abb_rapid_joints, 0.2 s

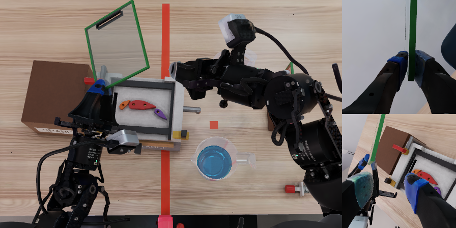R joints 21 38 -19 116 84 -22 -59, 306 -29 301, 44 75 -50, 35 -65 -67, 30. L joints 18 -16 16 94 48 31 -16, 306 109 238, 94 -23 25, 10 -51 -86, 5. Camera 44 -13 896, 29 0 -96, -1 -100 0
T_ROB_R: MoveAbsJ [21.3,38.1,-19.0,116.3,84.0,-21.6,-59.1], vmax, fine, tool0;
T_ROB_R: g_MoveTo 30.1;
T_ROB_L: MoveAbsJ [17.7,-15.7,15.6,93.6,47.8,31.3,-15.5], vmax, fine, tool0;
T_ROB_L: g_MoveTo 4.9;

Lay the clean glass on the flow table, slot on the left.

T_ROB_R: MoveAbsJ [17.3,33.6,-16.0,119.2,85.7,-28.1,-54.0], vmax, fine, tool0;
T_ROB_R: g_MoveTo 29.7;
T_ROB_L: MoveAbsJ [17.5,-14.0,13.7,93.8,48.2,31.6,-17.9], vmax, fine, tool0;
T_ROB_L: g_MoveTo 0.0;
